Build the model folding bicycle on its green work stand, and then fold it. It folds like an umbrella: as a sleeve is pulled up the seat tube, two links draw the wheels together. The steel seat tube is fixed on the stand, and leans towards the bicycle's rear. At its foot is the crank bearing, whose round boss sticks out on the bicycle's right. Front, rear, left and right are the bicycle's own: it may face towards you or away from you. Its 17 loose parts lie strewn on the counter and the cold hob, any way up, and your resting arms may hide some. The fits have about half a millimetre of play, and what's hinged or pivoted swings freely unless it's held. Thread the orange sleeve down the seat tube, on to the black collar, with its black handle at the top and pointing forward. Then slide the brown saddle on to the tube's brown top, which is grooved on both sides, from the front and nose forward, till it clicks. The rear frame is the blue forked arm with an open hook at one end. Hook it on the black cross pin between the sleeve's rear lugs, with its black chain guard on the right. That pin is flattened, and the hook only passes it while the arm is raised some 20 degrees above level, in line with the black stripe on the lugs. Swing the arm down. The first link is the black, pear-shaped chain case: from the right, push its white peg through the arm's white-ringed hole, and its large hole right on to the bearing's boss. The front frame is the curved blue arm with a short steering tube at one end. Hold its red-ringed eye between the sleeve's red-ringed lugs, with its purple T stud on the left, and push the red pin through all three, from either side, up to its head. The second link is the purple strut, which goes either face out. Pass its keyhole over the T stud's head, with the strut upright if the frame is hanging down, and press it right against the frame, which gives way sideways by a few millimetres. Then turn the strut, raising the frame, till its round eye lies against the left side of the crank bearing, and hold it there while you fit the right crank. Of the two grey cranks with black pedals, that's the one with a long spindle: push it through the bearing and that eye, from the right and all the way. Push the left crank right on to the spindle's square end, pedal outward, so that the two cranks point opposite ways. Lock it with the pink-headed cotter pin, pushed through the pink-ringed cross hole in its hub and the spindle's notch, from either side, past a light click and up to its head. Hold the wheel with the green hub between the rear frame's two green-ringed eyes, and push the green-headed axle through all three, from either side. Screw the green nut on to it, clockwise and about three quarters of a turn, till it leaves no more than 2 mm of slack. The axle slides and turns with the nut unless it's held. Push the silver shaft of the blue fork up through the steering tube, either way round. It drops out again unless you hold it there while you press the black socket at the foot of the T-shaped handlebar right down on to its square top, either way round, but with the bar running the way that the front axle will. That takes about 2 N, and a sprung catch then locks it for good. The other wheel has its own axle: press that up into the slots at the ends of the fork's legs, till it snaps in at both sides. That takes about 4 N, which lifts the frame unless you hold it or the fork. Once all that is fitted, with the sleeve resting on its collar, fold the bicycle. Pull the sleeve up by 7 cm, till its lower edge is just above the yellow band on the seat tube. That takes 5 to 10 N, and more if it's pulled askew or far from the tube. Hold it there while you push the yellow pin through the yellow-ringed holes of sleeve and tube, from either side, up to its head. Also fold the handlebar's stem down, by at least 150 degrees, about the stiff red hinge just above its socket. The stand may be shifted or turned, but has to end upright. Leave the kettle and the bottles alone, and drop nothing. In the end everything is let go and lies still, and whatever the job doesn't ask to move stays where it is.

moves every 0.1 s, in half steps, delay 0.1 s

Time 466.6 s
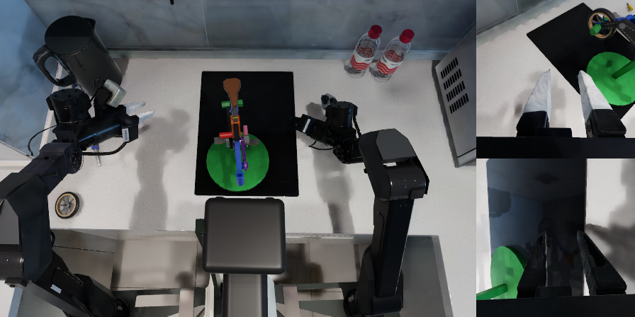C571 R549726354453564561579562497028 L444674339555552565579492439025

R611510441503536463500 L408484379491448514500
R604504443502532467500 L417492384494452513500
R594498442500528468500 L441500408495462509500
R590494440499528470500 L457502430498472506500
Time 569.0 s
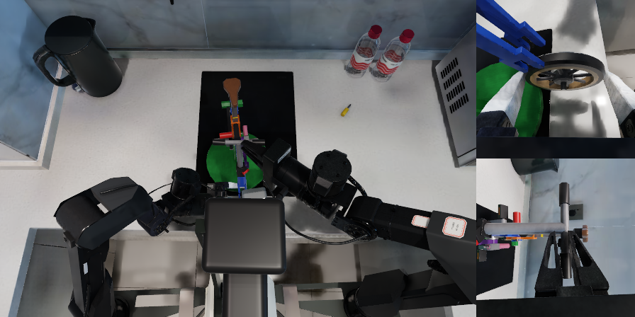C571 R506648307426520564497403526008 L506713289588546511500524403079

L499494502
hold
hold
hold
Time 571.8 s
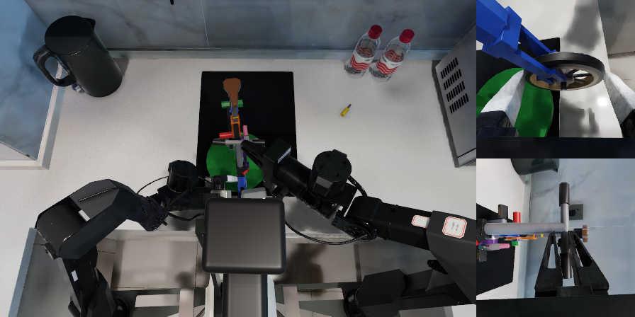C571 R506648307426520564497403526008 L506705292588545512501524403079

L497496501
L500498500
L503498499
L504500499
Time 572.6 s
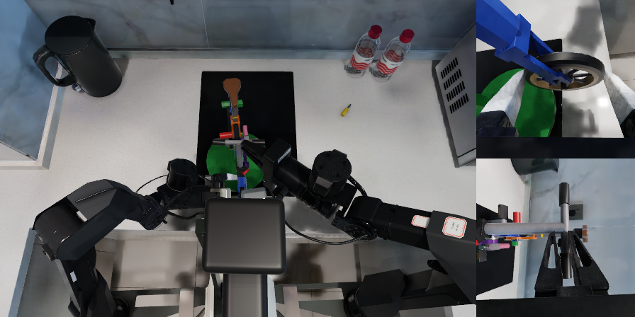C571 R506648307426520564497403526009 L506704292588545513502524403079

L499498496
L503498497
L505500497
L503498499
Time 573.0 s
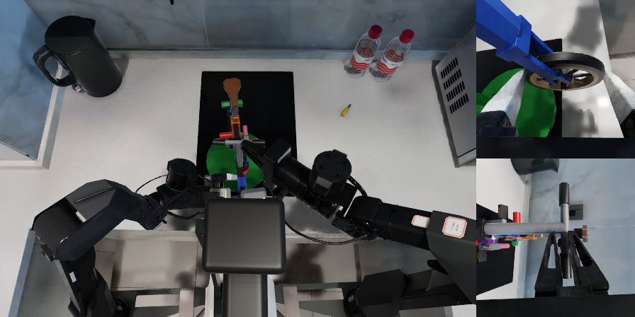C571 R506648307426520564497403526009 L506704292588545513502524403079

L502496501
L500492500
L499486502
L500486500
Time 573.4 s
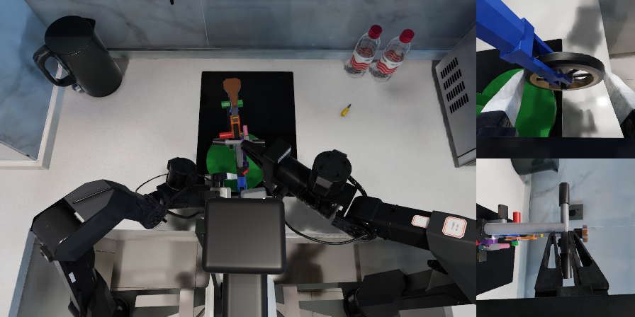C571 R506648307426520564497403526008 L506703293588545512501524403079

L501484503
L501486503
L501486503
L501484503
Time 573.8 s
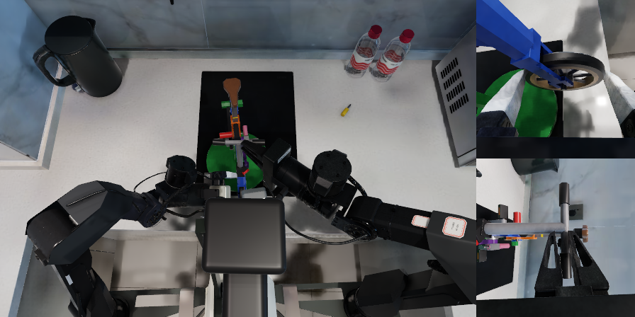C571 R506648307426520564497403526009 L505701293588546512501523403079

L503482505
L502480507
L502482507
L504482508506498495490
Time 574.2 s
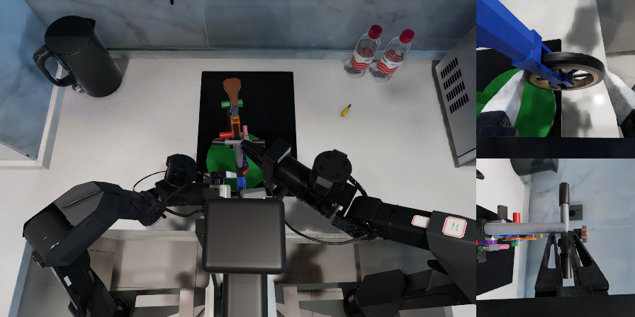C571 R506648307425519564497403526008 L505701292587547511500521402079

L504484508506498495490
L504482508506500495490
L505482506506500495490
L504484508506498495490
L504484508506498495490
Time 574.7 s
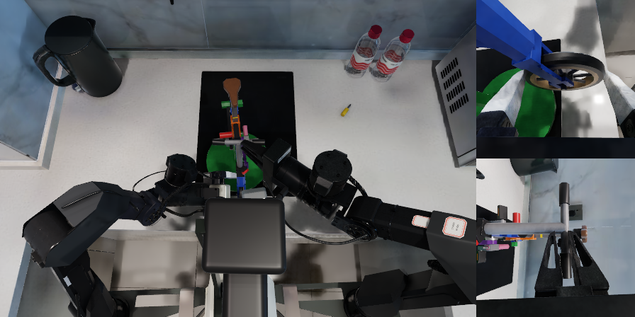C571 R506648307425519564497403526008 L505701292587547511500521402079

L505482506506500495490
L504482508506500495490
L504482508506500495490
L504484508506498495490
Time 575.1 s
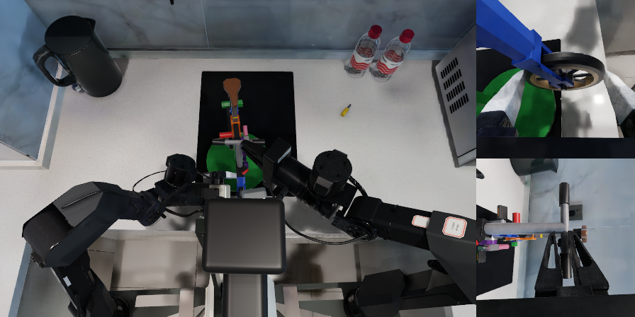C571 R506648307425519564497403526008 L505701292587548511500521402079

L504484508506498495490
L505484506506500495490
L504484508506500495490
L504484508506498495490
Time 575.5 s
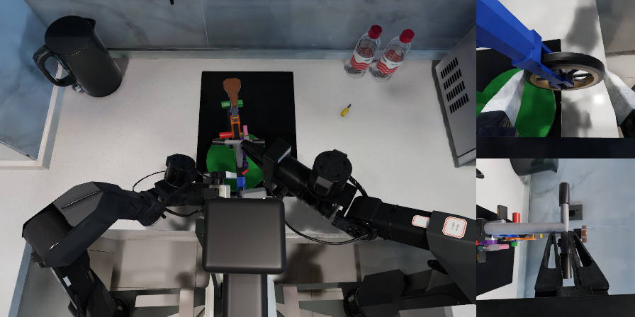C571 R506648307425519564497403526008 L505700292587547511500521402079

L504484508506498495490
L505484506506500495490
L505484506506500495490
L504484508504500495490
L504484508506498495490
L504484508506498495490
L505484506506500495490
L504484508506500495490
L504484508506500495490
L504484508506498495490
R496512499499500497493 L506482508506498495490
R495522496495498494493 L506480506506500495490
R497526497495498494493 L505476510506500494490
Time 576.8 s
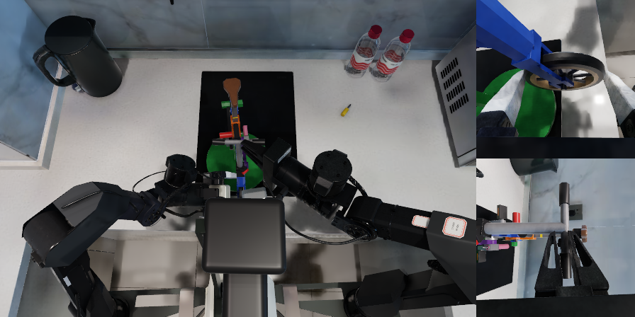C571 R506648307426519564497403526008 L505700292587547511500522402079

R495530494494498492493 L507470513509498492490
R495526494496498492493 L505474510509498492490
R495524494495498494493 L506478508506500494490
R498510499499500497493 L503490503503500497490
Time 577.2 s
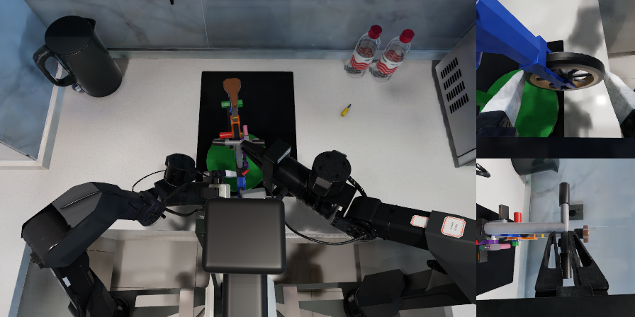C571 R506648307426520564497403526008 L505700293588547512501523403079

R499494502500500500493 L503500497501502498490
R500496500 L503498497
hold
hold
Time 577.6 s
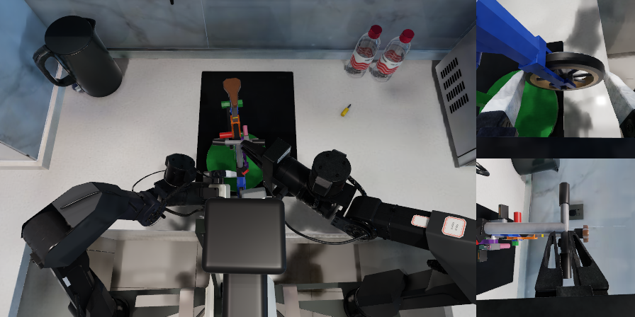C571 R506648307426520564497404526008 L505699293588546512501523403079

hold
R500500500500500500515 L500498500500500500514
R500500500500500500515 L499496502500500500512
R499500497500500500511 L497496501501500498509
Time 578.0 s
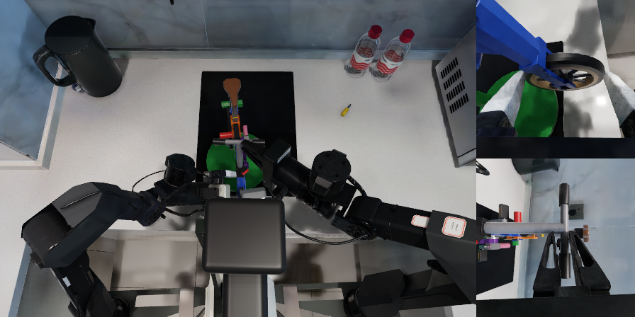C571 R506648307426520564496404526016 L505699293588546512501523403084

R499500497 L497496501
R504498493 L490498499
R508496488 L484496497
R519494479 L471492499499498502500
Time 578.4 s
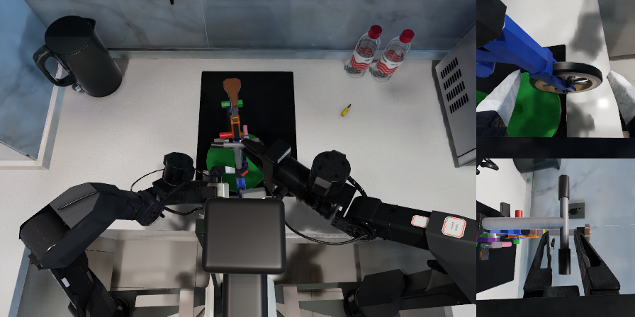C571 R506649307427521565496404527021 L505697294589544512501524403089

R527490473 L460488500499496504500
R528502471494498498500 L441484515494486505500
R525514474490498497500 L427478531492476506500
R518536483483500493509 L405474554487460507500
